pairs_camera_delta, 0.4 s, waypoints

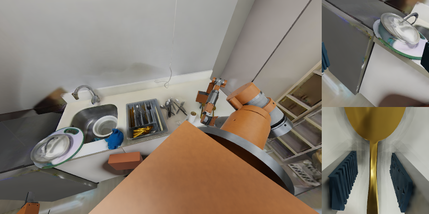R 383 3 1001, 1 68 74, 95 21 -21, 32. L -596 420 461, -65 -24 72, 61 -73 30, 88. Base. Head -45 48. Camera 765, -1 -67 -74

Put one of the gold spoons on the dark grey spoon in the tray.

R: position x=+1 y=+6 z=+6 grip=-2 | L: position x=+0 y=+0 z=+0 rotation rx=-0.1 ry=+0.0 rz=+0.0 | head pan=+0.1 tilt=-0.1
